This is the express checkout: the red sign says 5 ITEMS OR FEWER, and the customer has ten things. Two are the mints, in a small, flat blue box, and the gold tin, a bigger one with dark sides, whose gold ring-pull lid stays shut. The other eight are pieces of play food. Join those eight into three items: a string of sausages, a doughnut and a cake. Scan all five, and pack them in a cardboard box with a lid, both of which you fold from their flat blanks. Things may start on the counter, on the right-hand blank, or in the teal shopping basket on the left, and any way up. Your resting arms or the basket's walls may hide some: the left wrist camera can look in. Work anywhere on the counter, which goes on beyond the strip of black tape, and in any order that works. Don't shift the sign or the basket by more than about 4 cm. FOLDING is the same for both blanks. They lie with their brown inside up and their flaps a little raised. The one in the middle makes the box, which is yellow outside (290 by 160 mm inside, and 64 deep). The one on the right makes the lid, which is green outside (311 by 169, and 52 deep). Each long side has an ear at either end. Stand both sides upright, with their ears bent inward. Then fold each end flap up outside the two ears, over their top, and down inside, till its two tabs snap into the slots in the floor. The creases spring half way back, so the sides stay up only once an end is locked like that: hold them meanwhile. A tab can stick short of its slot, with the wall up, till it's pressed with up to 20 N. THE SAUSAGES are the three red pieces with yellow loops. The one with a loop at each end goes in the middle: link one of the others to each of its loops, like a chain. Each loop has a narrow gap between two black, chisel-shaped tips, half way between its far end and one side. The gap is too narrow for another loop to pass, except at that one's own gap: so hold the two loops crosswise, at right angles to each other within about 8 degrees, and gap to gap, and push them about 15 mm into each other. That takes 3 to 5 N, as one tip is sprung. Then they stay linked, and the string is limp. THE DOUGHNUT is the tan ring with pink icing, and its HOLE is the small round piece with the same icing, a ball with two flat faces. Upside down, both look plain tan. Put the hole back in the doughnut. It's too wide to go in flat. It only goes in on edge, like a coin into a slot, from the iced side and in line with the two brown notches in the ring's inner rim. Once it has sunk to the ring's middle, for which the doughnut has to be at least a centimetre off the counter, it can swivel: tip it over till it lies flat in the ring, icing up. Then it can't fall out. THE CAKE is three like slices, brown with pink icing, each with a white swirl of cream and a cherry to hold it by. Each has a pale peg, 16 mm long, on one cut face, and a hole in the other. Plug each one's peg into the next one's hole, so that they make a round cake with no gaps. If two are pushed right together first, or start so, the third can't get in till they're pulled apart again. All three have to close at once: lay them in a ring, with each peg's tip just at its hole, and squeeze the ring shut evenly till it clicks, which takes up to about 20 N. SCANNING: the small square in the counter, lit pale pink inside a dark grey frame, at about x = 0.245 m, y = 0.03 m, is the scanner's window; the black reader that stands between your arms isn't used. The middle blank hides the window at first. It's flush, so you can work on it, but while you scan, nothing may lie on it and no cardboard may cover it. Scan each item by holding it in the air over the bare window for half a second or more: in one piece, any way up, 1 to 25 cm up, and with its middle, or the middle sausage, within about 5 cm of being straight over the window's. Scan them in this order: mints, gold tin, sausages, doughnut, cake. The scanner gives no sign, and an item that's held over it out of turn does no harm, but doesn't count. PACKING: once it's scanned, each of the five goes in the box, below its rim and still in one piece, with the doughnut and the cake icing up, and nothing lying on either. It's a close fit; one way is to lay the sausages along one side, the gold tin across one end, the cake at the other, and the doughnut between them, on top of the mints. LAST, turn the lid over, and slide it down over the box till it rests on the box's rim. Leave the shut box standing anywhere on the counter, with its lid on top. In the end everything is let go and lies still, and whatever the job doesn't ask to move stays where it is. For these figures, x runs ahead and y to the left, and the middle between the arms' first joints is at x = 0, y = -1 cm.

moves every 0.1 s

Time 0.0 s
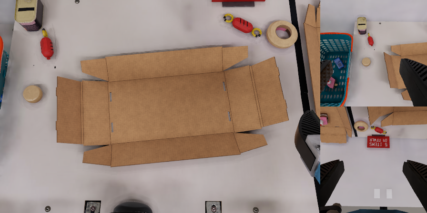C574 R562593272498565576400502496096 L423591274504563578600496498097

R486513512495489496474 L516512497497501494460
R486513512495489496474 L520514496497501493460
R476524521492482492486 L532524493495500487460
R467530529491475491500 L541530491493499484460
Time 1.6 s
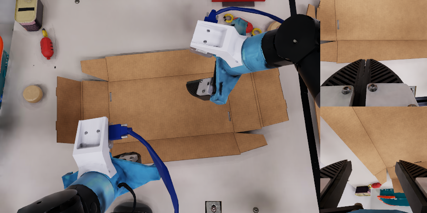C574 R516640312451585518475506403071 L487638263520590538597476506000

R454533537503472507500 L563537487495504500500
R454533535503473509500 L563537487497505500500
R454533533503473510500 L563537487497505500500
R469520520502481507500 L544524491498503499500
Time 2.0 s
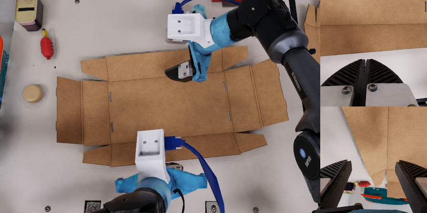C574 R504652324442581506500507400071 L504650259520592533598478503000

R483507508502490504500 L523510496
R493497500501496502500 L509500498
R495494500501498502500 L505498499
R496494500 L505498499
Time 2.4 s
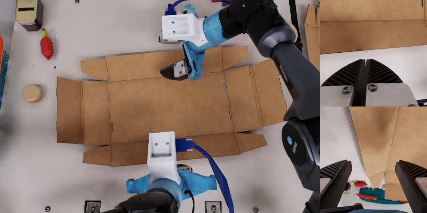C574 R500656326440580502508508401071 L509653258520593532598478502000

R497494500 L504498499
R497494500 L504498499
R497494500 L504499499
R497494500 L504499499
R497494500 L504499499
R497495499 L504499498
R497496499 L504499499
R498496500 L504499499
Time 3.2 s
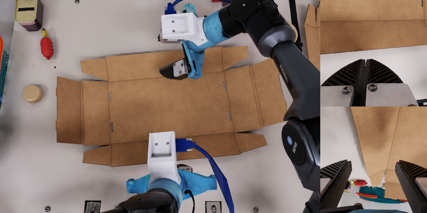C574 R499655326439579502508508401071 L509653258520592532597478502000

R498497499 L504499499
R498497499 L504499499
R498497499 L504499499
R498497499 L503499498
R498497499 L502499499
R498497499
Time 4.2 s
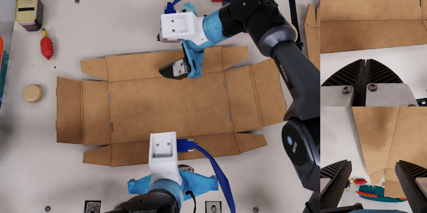C574 R499655326438579501508508401071 L510653258521592532597477502000

hold
R500513500498498500500 L501510501
R500526500496497500500 L501519502
R500535500495498499500 L500526504
R501539500495499498500 L496528506
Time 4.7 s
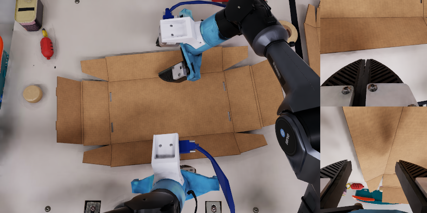C574 R499662325439579496512504401071 L512658258523592532597476501000

R502526501497500498500 L495528507
R501514503 L495527508
R501505504 L495519507
R501502504 L495511505
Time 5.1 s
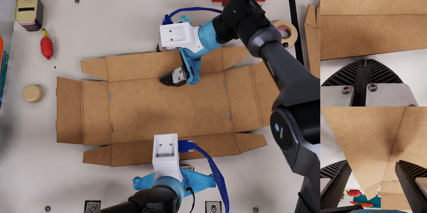C574 R499666325439579493512501401071 L512664259523592532597476501000

R502503499 L495505509
R502503494 L494503514
R502500493 L494501513
R501496495 L495498510
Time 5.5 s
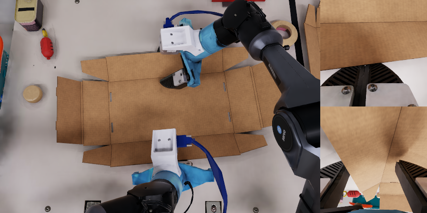C574 R499667323440580495512502401071 L511665262522592532597476501000

R501493494 L496494508
R501491491 L496491510
R501491488 L495489513
R501491485 L493487515
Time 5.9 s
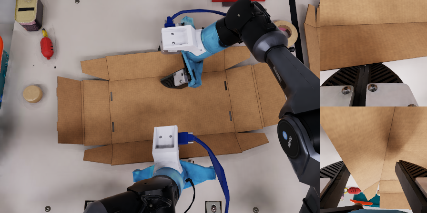C574 R500663322440580497511504401071 L511663263522592531597476501000

R500491482 L493486517
R500492479 L493485518
R500493477 L492485520
R500495476 L492485521
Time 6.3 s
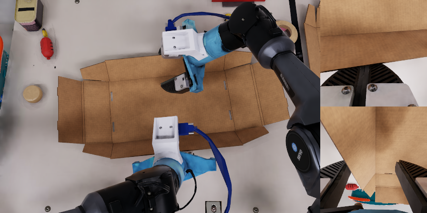C574 R500660318439579498510505401071 L511661267522592531597476501000

R500497475 L492487521502499501500
R500499475 L492489520
R501501476 L492491520
R501503476 L492492520
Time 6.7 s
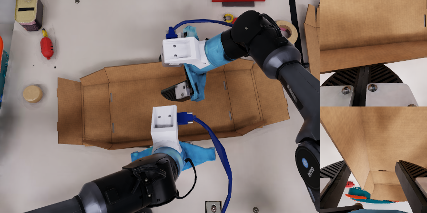C574 R500658313439579498510505401071 L511658272522592532597476501000

R501505488496499499472 L493494515
R502507500495499499472 L494496510
R503507508494499499460 L494497508
R504509510492499499469 L494497508
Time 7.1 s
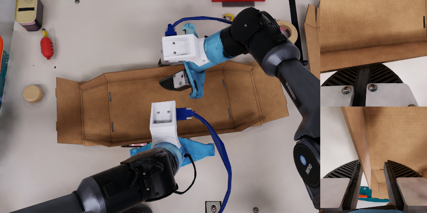C574 R499657316438579498510505401026 L510658273522592532597476501000

R506510508491499498478 L490483504
R507511504491499497492 L485469501
R507511504493499497500 L482459498
R507513501495499497500 L475467509502504502540
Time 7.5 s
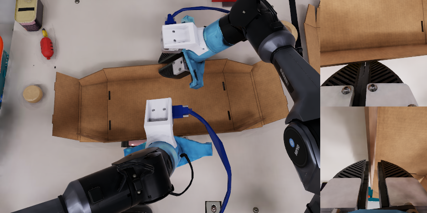C574 R499658319438578493511500401011 L507650273522592532597477500005

R507515498496500497500 L468479521502508504540
R507516496496500497500 L464489528503511506540
R506514495496500497500 L460496532503511508540
R505513494496499498500 L459499533503511508540
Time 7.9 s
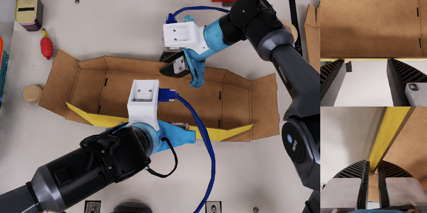C574 R500659320438578493510499401011 L499646281521593531598481489066

R505511493497499498500 L460499534503512507537
R505510493497499498500 L471498524503509505521
R504511492497499498489 L472498524504509504508
R504510492497499498489 L471498525503510504500
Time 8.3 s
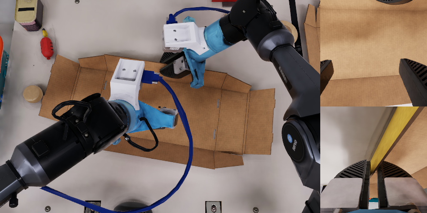C574 R500659319438578492510498401008 L489647290518593532597488479095

R504510495498499497492 L468498528503512504500
R505510497499499497495 L477498519502508503500
R505510497499498497500 L478498520503508503500
R505510497499498497500 L475497523503509503500
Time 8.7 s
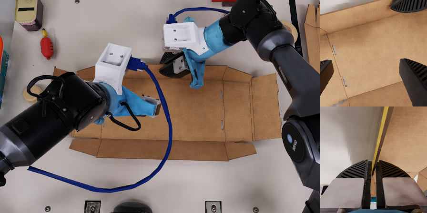C574 R500659319438578491509496400005 L480647297517593532595493469095

R505510497500498497496 L472497527503511503500
R505510498500498497496 L478497522503508502500
R505510498500498497497 L483499518502508502500
R505510498500498497497 L485500516502507502500
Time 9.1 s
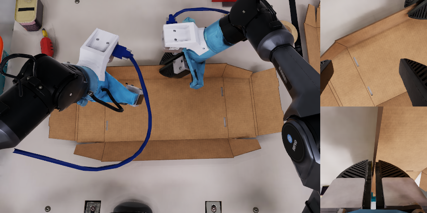C574 R500659319438578491509496401004 L473646304518593533591497459095

R505510498500498497497 L486500515502507501500
R505510499500498497497 L487500514501505501500
R505510499 L490500512501504501500
R504509499 L492500509501503501500
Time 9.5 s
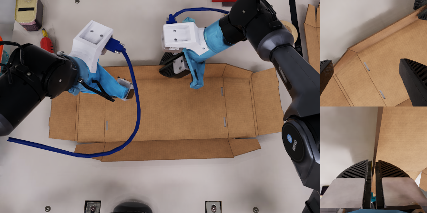C574 R500659319438578491509496401004 L469647308518593533589499454095

R504509499 L492500507
R504509499 L493500507500502500500
R504509499 L493500507500503500500
R504509499 L493501507
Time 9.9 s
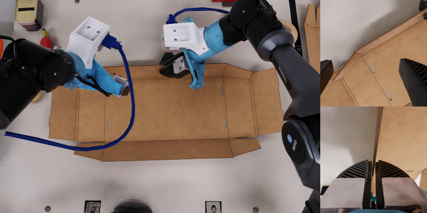C574 R500659319438578491509496401004 L467647310518593533587500452095

R504509499 L495501504
R504508499 L497500502
R504508499 L498500500
R503507499
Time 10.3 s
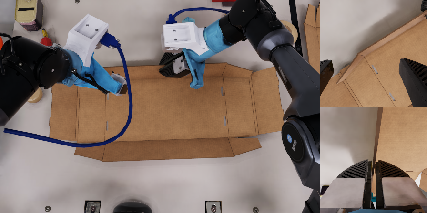C574 R500659319438578491510496401004 L466647311518592533587501450095

R503507498 L498501499
R503507498 L498501499
R504507498 L498501499
R503508498 L498501499
R503507498 L498501499
R503507498
R503508498
R504507499
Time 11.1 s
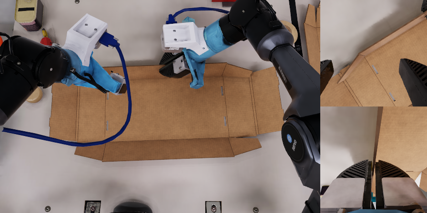C574 R500659319438578491510496401004 L466647311519592533587500450095

R504507499
R502503499500500499497 L496501501500504501500
R500499500 L494500503500507501500
L495513503499506502500
L498526502497504502500
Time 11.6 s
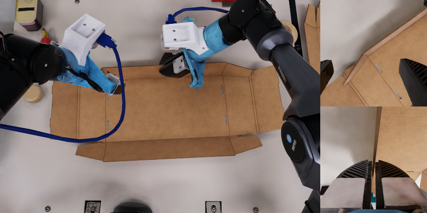C574 R500659319439578491511497401004 L464648312519593531584501446095

L500535502496501503500
L501540501495500503500
L501527501497500502500
L500513502
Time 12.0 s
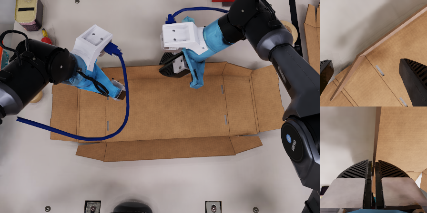C574 R500659319439579491510497401004 L464659311517595525584500445095

L502504490
L504501478
L509500469
L514497468
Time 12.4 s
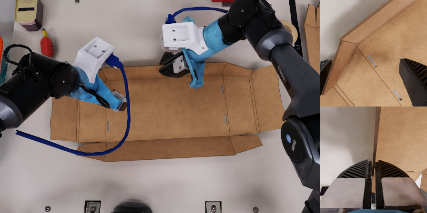C574 R500659319439579491510497401004 L465661304516596524584500445095

L521496471
L525496474
L518496484
L510496492
